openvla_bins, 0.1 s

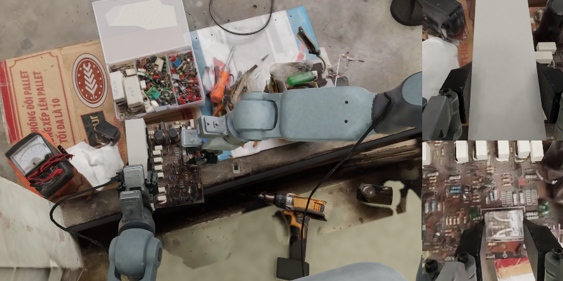R -57 40 1307, -50 30 82, -11 -95 28, 29. L -175 55 1280, -10 -57 82, 99 -12 3, 44. Camera 1327, 0 -28 -96

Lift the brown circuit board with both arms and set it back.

128 128 130 128 128 128 0 128 129 130 128 128 128 0
